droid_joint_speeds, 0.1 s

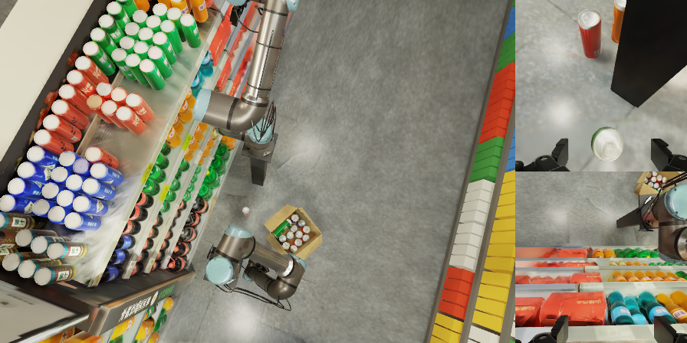R joints -2 -103 63 -48 -80 -86, 167 -619 1540, 17 3 -98, 9 99 5, 87. L joints -101 42 76 -193 -106 -46, -168 295 236, 30 22 -93, 60 -80 0, 87. Camera -128 179 2610, 6 -21 -98, -96 -27 0

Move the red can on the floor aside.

[-0.12, 0.13, 0.15, -0.18, -0.16, 0.10, 0.00, 0.00, 0.00, 0.00, 0.00, 0.00, 0.00, 0.01]
